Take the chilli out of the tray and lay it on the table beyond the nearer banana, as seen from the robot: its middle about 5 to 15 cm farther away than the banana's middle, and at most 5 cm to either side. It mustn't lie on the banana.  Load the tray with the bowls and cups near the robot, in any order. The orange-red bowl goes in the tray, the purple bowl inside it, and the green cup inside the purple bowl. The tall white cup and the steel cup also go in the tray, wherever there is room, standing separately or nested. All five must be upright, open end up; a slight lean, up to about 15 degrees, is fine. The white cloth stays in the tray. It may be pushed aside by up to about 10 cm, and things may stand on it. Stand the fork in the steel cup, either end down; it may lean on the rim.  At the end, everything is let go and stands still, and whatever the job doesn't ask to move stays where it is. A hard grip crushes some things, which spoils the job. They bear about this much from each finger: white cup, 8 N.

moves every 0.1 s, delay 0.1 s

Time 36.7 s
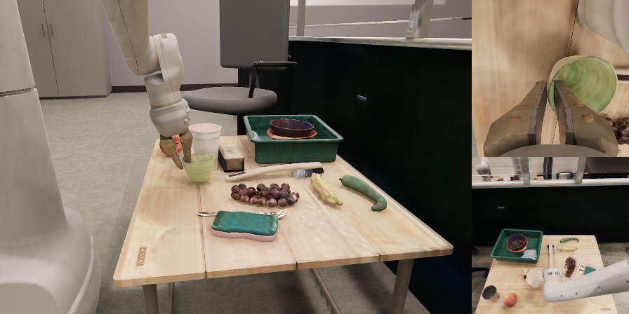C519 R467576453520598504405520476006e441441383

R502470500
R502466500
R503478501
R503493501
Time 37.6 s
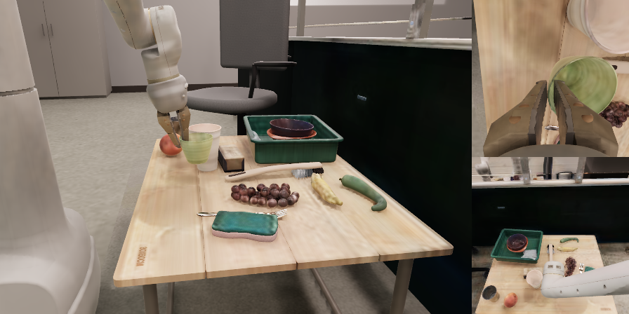C519 R466562453519598504405520476006e431431382

R509449507501499500495
R522453521501498499495
R534461531500498499495
R541473544501496500495
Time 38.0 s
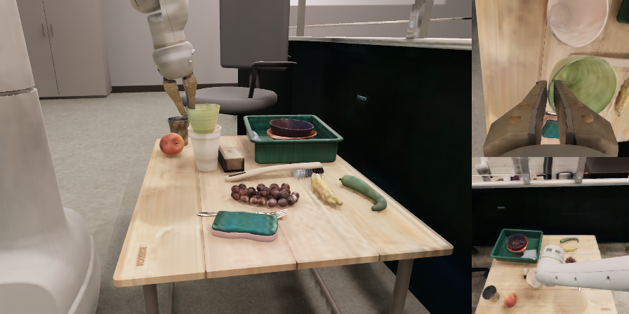C519 R473543458520598504405520474006e424424384

R546482548501496500495
R546491550501495500495
R547495550501495500495
R547501549500495500495
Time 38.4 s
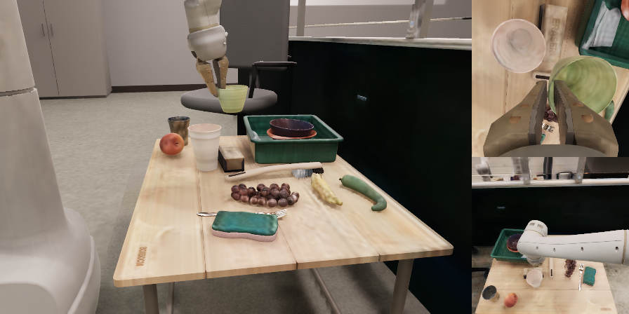C519 R494535480520598506408520467006e442430398

R547504550500495500495
R547507550501495501495
R548509549501495501495
R547513548500495500495
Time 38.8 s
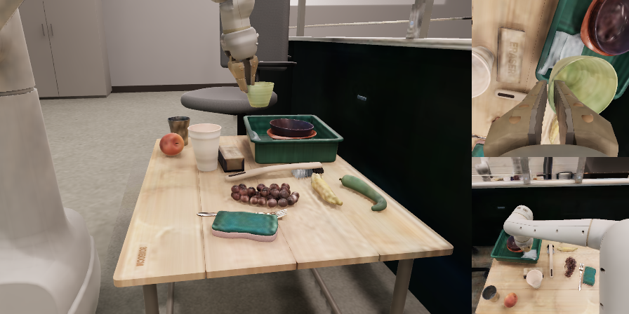C519 R512537497519598508410520461006e457439413

R546516548500495500495
R545521547500496500495
R544525545500497500495
R533531535500497501495
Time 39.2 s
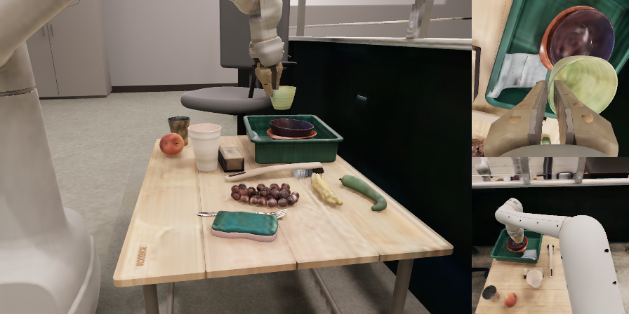C519 R533545519518598509414521454006e470453434

R524535525
R513539511
R504541505
R501538500
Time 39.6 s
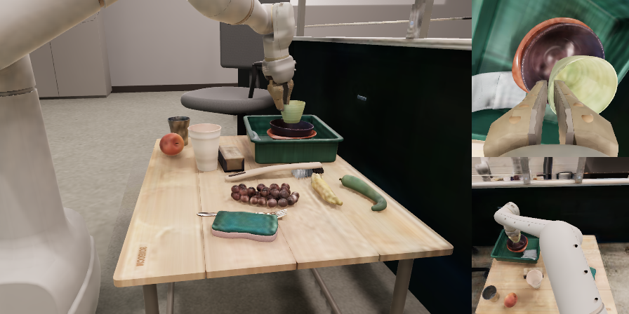C519 R540558525518598509414520453006e475463445

R499533500
R499525500
R499519500
R500510501
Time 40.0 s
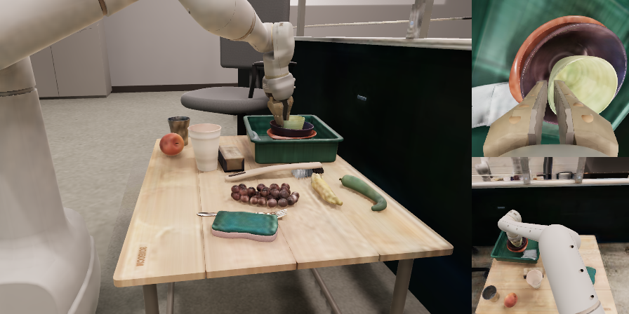C519 R540570525518598509414520453006e476469446

R499504501
R500501501500499499514
R500501501500499499514
R500500501500500500510
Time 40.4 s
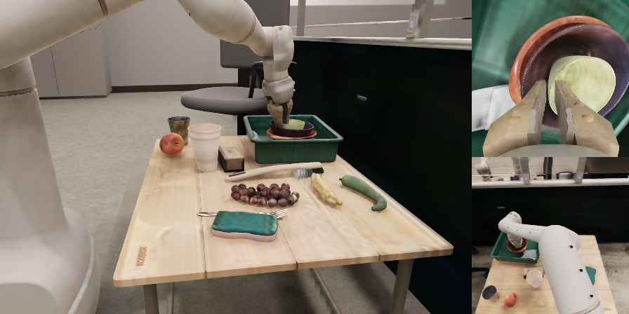C519 R540572525518598509414520452013e477470446

hold
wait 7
R498487498
R495475497
R492464495
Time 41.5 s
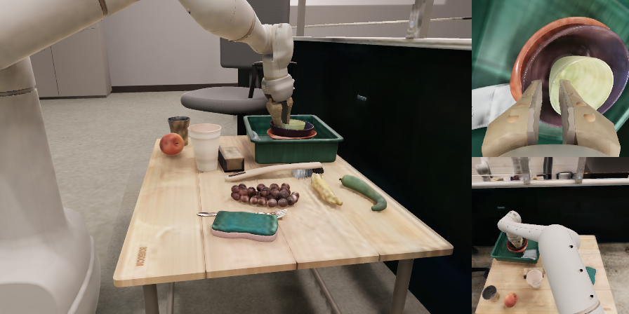C519 R539568525518598509414520452018e476468445

R490460492
R478465483501500500505
R466473475501501500500
R457482466500501500506
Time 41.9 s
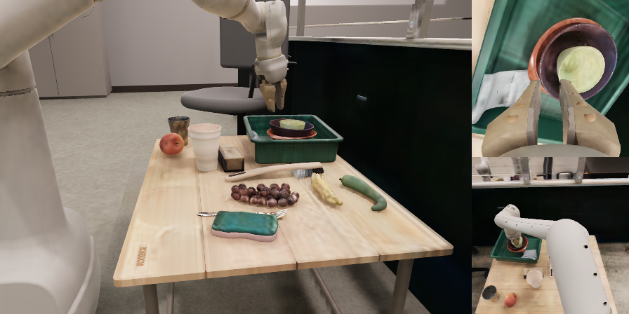C519 R531554520518598509414520453022e472457437

R451487464500501499500
R449493461500501499506
R449495462500501500500
R449498461500502500506
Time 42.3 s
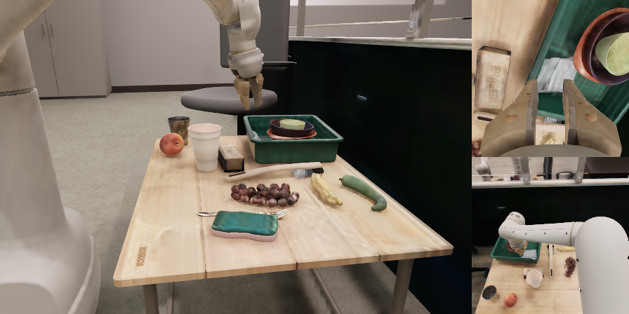C519 R511550506518598509413520456029e463446419

R448499462
R448501461500501499500
R448502462
R449503461500501500500
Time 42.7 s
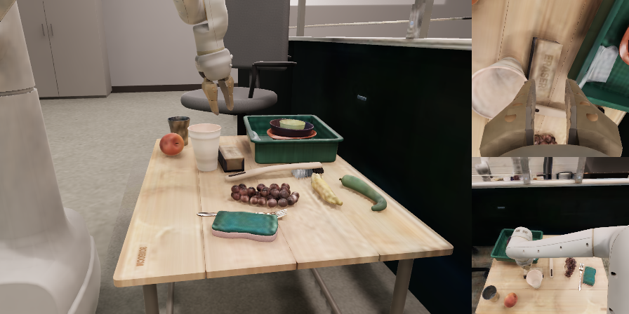C519 R489550490518598508411520458033e452437405

R449504462
R458504468499501500500
R467504475
R483502488
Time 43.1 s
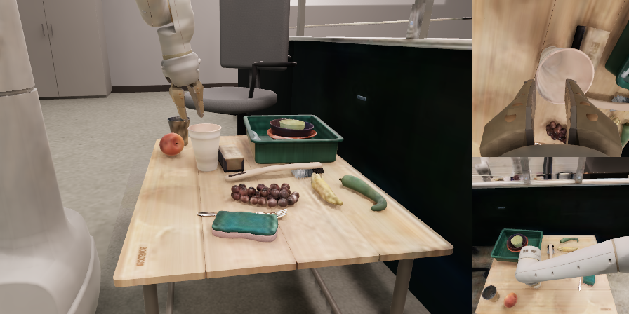C519 R470552477518598507410520460033e441431394

R495500495
hold
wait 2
R502511502
R504523503
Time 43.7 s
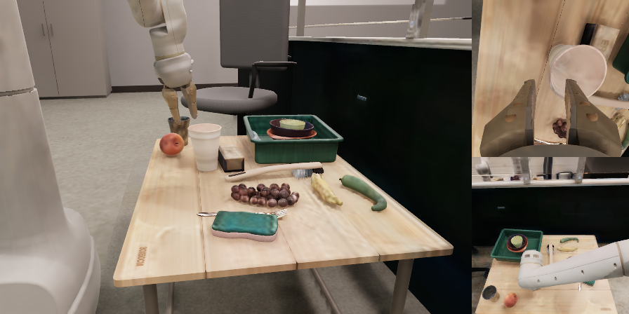C519 R468552475519598507410520460033e439431393

R502527503
R502524503
R502519502
R501514502
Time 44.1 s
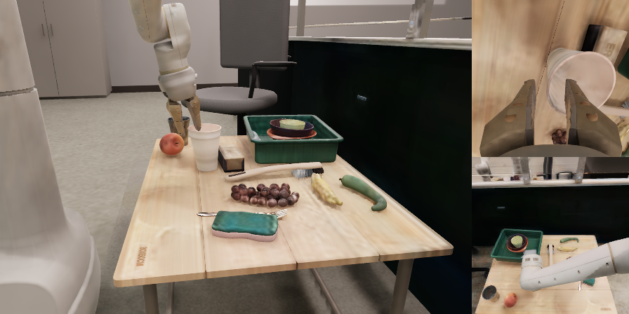C519 R469561476519598507411520460033e445436395

R500507501500500500473
R499503501501499500473
R499502500500499500486
hold
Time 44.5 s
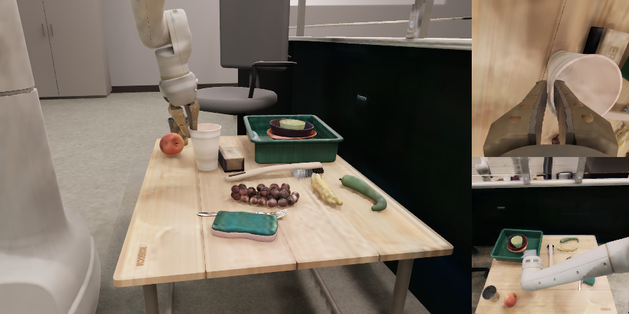C519 R469564476519598508411520460006e447438396

hold
hold
R500501500500500500507
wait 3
R499490500
R499480500
R502469500
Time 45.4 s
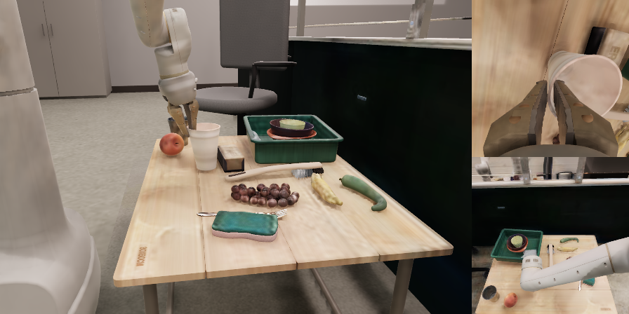C519 R469562476518598508411520459006e446436396

R503464501
R503476501
R503491501
R502498500
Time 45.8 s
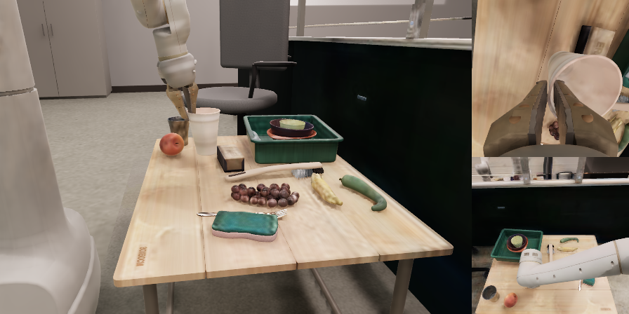C519 R469552476519598508411520460006e440431394

R501498500
R501498500
R501498500
R501498500
R501498500
R501498500
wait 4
R509495514
R519489528500498500500
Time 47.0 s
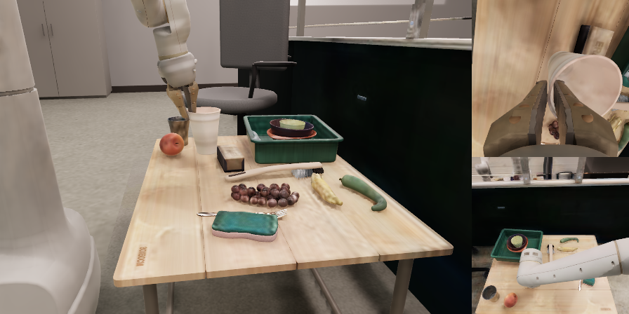C519 R471550477519598507411520460006e442431396

R526485544501496500500
R531483550500496500500
R533484555500495501500
R533485555500495501500
